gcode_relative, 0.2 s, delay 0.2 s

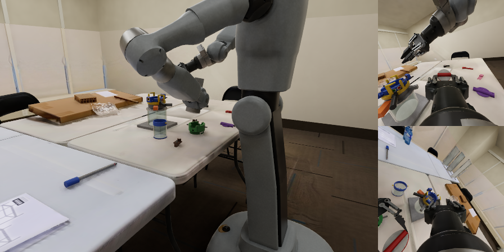R 490 -49 235, 76 46 -47, 64 -40 65, 24. L 347 -101 138, 47 -86 -20, -88 -43 -19, 56. Camera -246 975 371, 49 -82 -29, -86 -51 0

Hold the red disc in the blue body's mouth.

T1 G91 G1 X-2.6 Y-0.1 Z-0.4 A-1.4 B-1.9 C1.7 S24.3
T2 G91 G1 X3.7 Y10.6 Z5.0 A-1.7 B-0.7 C1.7 S15.6
